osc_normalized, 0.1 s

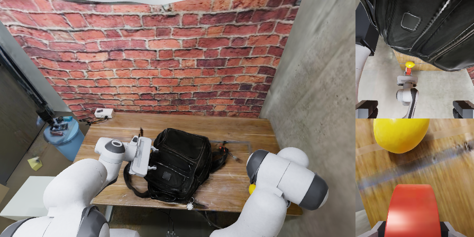R 299 -598 75, -1 0 -100, 94 -34 -1, 40. L 371 114 316, 0 -90 -43, 100 0 -1, 77. Camera -47 -3 1146, 64 1 -77, 3 -100 1

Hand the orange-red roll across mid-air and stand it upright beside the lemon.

[-0.001, 0.001, 0.021, 0.003, -0.002, 0.000, -1.00, 0.000, 0.000, 0.000, 0.000, 0.000, 0.000, -0.98]
